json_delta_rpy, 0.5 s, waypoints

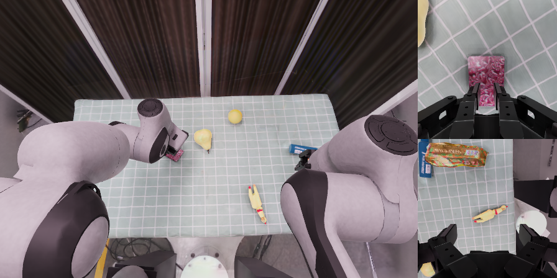R 330 -241 299, -2 0 -100, -100 -1 2, 85. L 503 180 42, 1 0 -100, -90 44 0, 20. Camera 193 -7 902, 39 3 -92, 7 -100 0

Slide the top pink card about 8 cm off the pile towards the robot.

{"left": {"position": {"x": 0.3, "y": -2.2, "z": -16.8}, "rotation": {"roll": -0.3, "pitch": 0.6, "yaw": 0.5}, "grip": 0.24}}
